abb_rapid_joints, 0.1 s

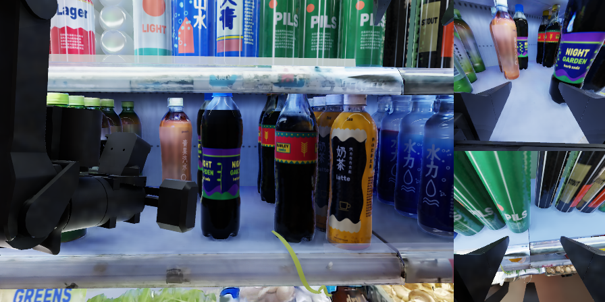R joints 1 72 83 -49 0 0, 355 -223 321, 78 2 -62, 2 -100 -1, 86. L joints -12 113 15 88 10 2, 369 118 65, 91 -38 -17, -38 -92 0, 81. Camera -113 -9 196, 99 7 -13, 7 -100 1
T_ROB_R: MoveAbsJ [1.4,71.8,83.0,-49.4,-0.3,0.1], vmax, fine, tool0;
T_ROB_R: g_MoveTo 86.0;
T_ROB_L: MoveAbsJ [-12.4,113.1,15.4,87.9,9.7,1.8], vmax, fine, tool0;
T_ROB_L: g_MoveTo 81.0;

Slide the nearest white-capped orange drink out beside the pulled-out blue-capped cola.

T_ROB_L: MoveAbsJ [-11.2,116.5,19.6,88.5,10.4,1.5], vmax, fine, tool0;
T_ROB_L: g_MoveTo 83.0;
